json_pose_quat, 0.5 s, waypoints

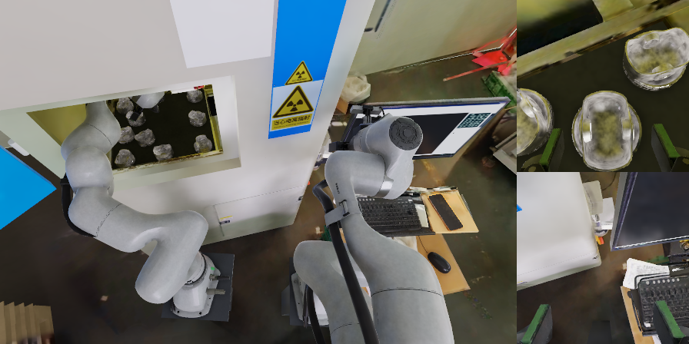R 349 -279 626, 46 1 -89, 3 -100 0, 86. L 667 594 377, 3 63 -78, 99 -10 -4, 78. Camera -154 7 1365, 48 0 -88, 5 -100 2
{"right": {"position": [0.349, -0.279, 0.626], "rotation": [0.005, -0.971, -0.012, -0.239], "gripper": 0.086}, "left": {"position": [0.667, 0.594, 0.377], "rotation": [0.238, -0.703, -0.629, -0.234], "gripper": 0.078}}

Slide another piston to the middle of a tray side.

{"left": {"position": [0.665, 0.596, 0.377], "rotation": [0.234, -0.700, -0.631, -0.240], "gripper": 0.077}}
